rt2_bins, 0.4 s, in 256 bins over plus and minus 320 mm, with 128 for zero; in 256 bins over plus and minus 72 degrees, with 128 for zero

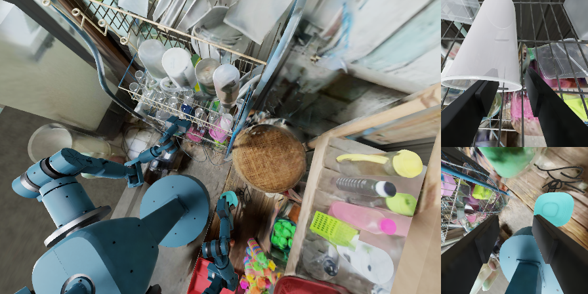R 406 -140 299, 32 34 -88, -23 -88 -42, 41. L 520 476 226, 59 40 -70, 55 -83 -1, 34. Camera 495 24 1256, 9 12 -99, 80 -60 0

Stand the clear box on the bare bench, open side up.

0 128 128 128 128 128 128 110 108 120 145 129 138 139 134
